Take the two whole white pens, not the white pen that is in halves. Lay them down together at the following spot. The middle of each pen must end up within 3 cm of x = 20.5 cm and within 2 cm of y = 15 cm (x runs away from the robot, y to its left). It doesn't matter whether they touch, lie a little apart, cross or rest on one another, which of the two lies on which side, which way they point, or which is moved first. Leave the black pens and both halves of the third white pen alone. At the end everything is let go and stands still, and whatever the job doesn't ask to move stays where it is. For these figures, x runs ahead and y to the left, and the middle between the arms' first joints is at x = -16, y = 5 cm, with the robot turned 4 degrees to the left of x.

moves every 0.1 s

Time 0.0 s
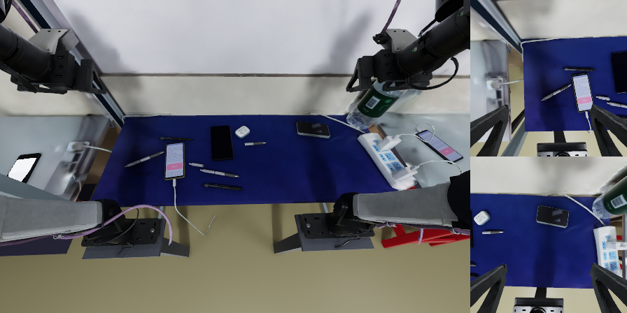C558 R583569344497590544600500507090 L408569337499589546600500502089

L512507497499507501500
L523514494499514502500
L534521492498521503500
L538519490500525503500
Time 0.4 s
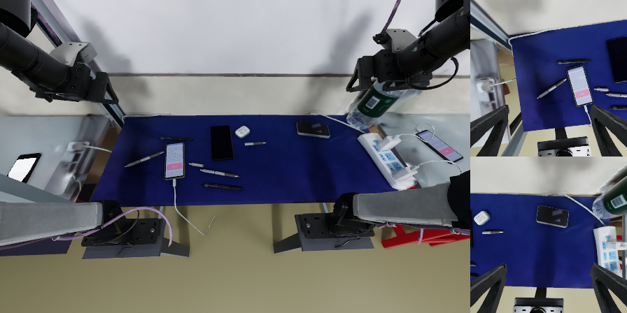C558 R583569344497590544600500507090 L413574336503591542600500492089

L526509495502518502500
L527510496502519502490
L530513496502521502490
L527511496501518501494
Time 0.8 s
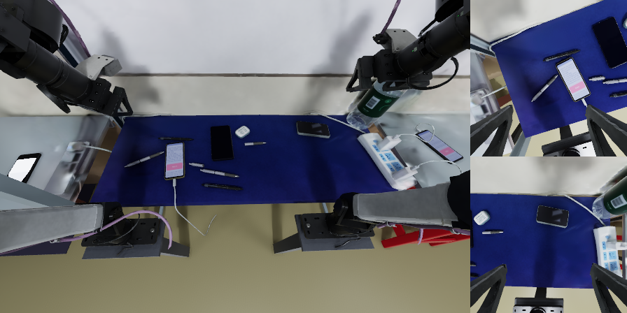C558 R583569344497590544600500507090 L424580333510592538595502469080

L528512494501519501493
L531512495502521501493
L527511495502518501500
L529513494501519501493
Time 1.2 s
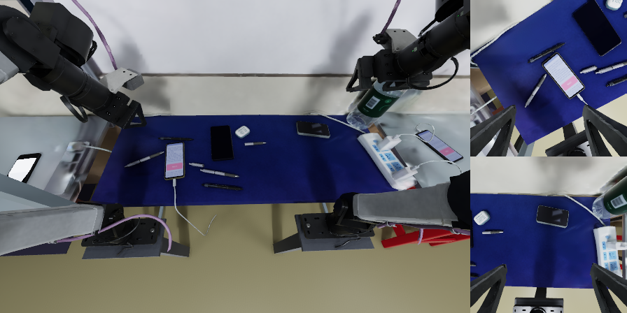C558 R583569344497590544600500507090 L431585331514593534589503454073

L530514494501520501494
L526511494501517500500
L528513494501519500493
L531514494501520500493
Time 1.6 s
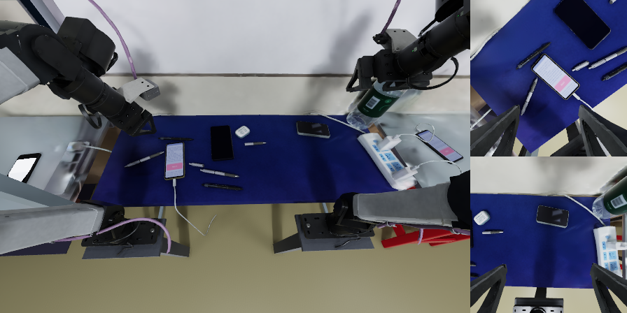C558 R583569344497590544600500507090 L439591329519594530578505438063

L527512495501517500500
L529515494500519500494
L530519495499521501494
L525517495499517500500
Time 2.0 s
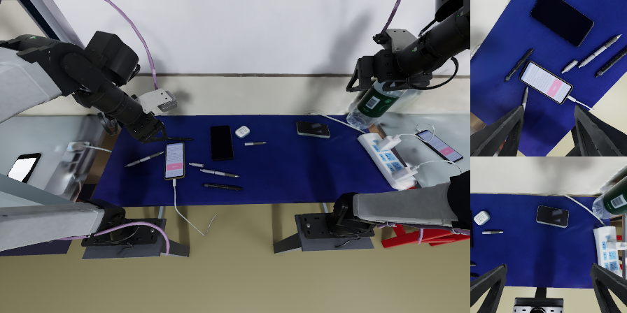C558 R583569344497590544600500507090 L448596327522594525565505424055

L529519494498519500493
L531519494499521500493
L527515495499518500500
L529519493498519500493
